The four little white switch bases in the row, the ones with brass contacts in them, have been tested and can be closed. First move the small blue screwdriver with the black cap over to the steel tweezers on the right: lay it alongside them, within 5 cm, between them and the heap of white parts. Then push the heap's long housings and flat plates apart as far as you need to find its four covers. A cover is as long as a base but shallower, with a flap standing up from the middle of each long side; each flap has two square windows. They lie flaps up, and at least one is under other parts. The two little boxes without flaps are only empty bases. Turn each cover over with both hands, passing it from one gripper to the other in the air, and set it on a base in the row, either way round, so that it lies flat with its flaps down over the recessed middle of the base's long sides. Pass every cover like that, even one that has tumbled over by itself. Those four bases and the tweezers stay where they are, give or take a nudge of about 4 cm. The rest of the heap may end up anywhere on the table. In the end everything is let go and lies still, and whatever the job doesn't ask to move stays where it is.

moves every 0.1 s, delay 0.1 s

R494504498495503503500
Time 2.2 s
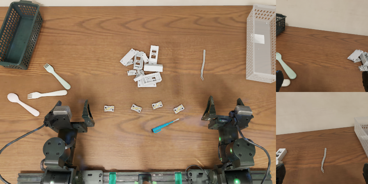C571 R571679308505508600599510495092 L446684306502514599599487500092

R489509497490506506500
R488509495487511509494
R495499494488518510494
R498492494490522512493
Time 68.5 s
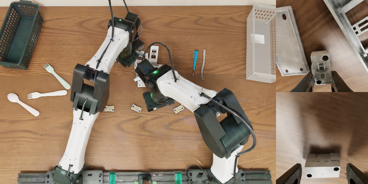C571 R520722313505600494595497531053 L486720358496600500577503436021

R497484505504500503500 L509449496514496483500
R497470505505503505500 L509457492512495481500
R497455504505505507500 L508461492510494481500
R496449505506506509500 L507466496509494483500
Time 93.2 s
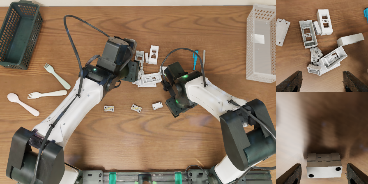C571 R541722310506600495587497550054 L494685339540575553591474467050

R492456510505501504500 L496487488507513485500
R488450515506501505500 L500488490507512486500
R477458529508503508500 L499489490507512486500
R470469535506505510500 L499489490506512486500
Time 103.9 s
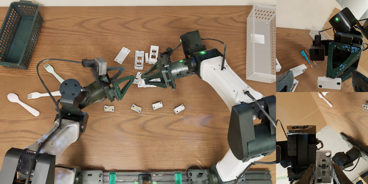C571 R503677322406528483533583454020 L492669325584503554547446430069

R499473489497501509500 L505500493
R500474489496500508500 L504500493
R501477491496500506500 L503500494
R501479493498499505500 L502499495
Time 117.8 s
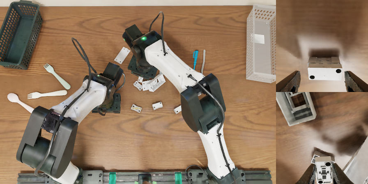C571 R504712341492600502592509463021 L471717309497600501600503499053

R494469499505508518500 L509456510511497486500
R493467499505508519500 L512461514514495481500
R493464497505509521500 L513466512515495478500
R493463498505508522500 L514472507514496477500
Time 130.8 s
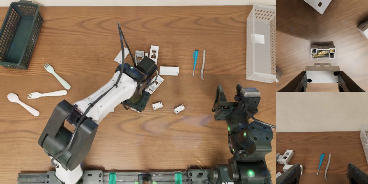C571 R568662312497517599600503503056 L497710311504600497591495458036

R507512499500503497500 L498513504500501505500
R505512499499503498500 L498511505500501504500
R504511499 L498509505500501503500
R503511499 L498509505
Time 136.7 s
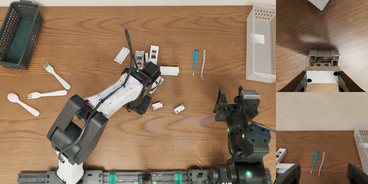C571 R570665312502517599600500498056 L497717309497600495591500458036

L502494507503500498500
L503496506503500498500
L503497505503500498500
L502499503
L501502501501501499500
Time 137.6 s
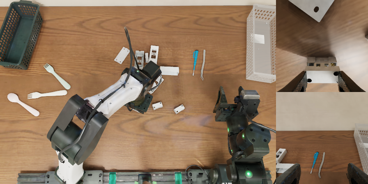C571 R570665312502517599600500498056 L499717311500600498591499458036

L498502497
L498501497
hold
hold
hold
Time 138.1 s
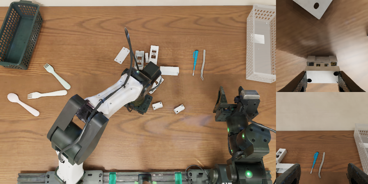C571 R570665312502517599600500498056 L498718311499600498591500458036

L499502500499500501500
L499504499
L499506499498500501500
L498508498497500502500
L498508498498500502500
L498508498498500502500
L498508498498500502500
L498508498498500502500
L498508498497500502500
L499507498
L499504499
hold
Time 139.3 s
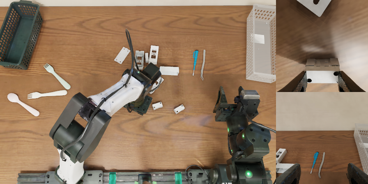C571 R570665312502517599600500498056 L498720310498600496591500458036

hold
L501500501500500500518
L501500501500500500518
L501499502501500500511
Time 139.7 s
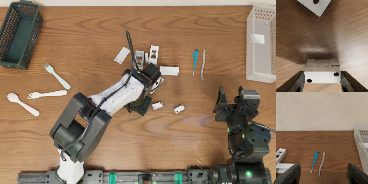C571 R570665312502517599600500498056 L498720310497600495591500458048

L501497502
L502497502
L502497502
L502497501
L502497502
L503490503503500497500
L504483505504500496500
L502461502505497496500
L501439500505495495500
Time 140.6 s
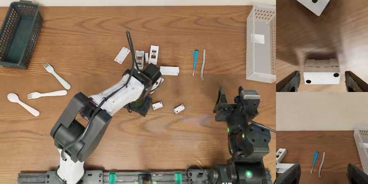C571 R570665312502517599600500498056 L498719309497600495591500458053

L503432500508488493500
L507437501510481492500
L504449495508476493500
L503455493506473493500
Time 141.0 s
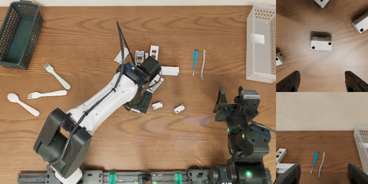C571 R570665312502517599600500498056 L498701308502600501594498467053

L502456493506472493500
L502454494507471492500
L502467497505478494500
L501480500504486496500
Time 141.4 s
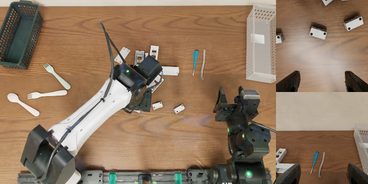C571 R570665312502517599600500498056 L498689305507600507599494491053

L500491501502492498500
L499494501501495499500
L498494501502497500500
L498494501
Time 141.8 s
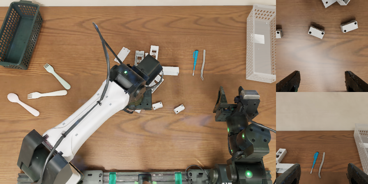C571 R570665312502517599600500498056 L499686305508599508600492499053

L499494501
L499494501
L499495502
L499497501
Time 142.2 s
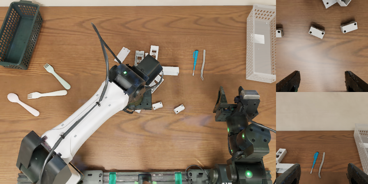C571 R570665312502517599600500498056 L499685305508599510600491500053

hold
hold
hold
hold
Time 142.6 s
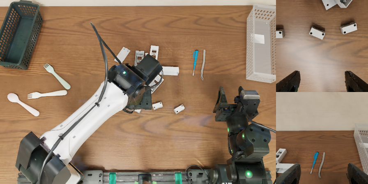C571 R570665312502517599600500498056 L498685305508599510600492500053

hold
hold
hold
hold
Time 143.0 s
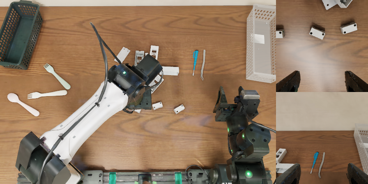C571 R570665312502517599600500498056 L498685305508599510600492500053

hold
hold
hold
hold
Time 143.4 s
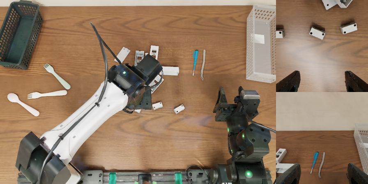C571 R570665312502517599600500498056 L498685305508599510600492500053

hold
hold
hold
hold
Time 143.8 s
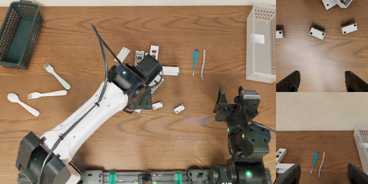C571 R570665312502517599600500498056 L498685305508599510600492500053

done
